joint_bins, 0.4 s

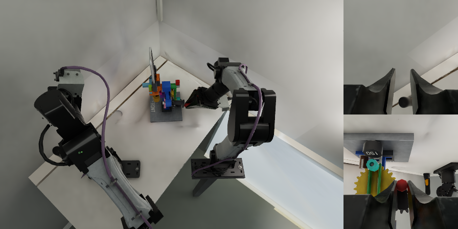R joints -2 86 56 -61 -29 86, 239 -98 103, -2 49 -87, -100 -4 0, 17. L joints 39 23 57 -51 5 34, 130 317 307, 79 53 -30, 34 -79 -51, 23. Camera -192 -8 837, 47 -2 -88, -2 -100 1

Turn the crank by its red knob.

126 111 116 122 128 125 11 128 128 128 128 128 128 69
